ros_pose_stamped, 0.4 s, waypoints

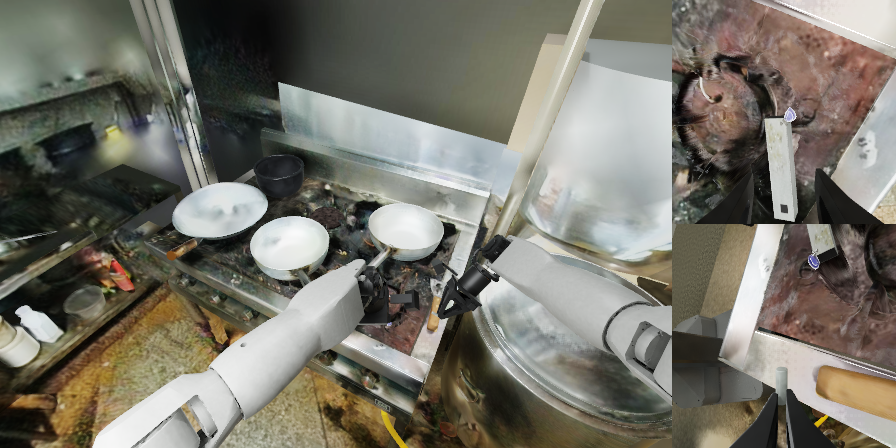R 663 -206 76, -31 62 -72, 85 -16 -50, 5. L 667 -49 75, 28 -28 -92, -95 8 -32, 38. Base. Camera 153 58 790, 77 0 -63, 0 -100 -1
right_pose: {position: {x: 0.6628, y: -0.2060, z: 0.0762}, orientation: {x: -0.758, y: -0.535, z: -0.058, w: 0.368}}
right_gripper: {position: 0.0051}
left_pose: {position: {x: 0.6671, y: -0.0490, z: 0.0747}, orientation: {x: -0.648, y: 0.734, z: -0.203, w: 0.015}}
left_gripper: {position: 0.0377}
base: {forward: 0.0000, left: 0.0000, turn_left: 0.000}

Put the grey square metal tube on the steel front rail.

right_pose: {position: {x: 0.6688, y: -0.2090, z: 0.0758}, orientation: {x: -0.758, y: -0.535, z: -0.058, w: 0.368}}
right_gripper: {position: 0.0000}
left_pose: {position: {x: 0.6799, y: -0.0504, z: 0.0583}, orientation: {x: -0.681, y: 0.716, z: -0.150, w: 0.041}}
left_gripper: {position: 0.0390}
base: {forward: -0.0001, left: 0.0000, turn_left: 0.000}
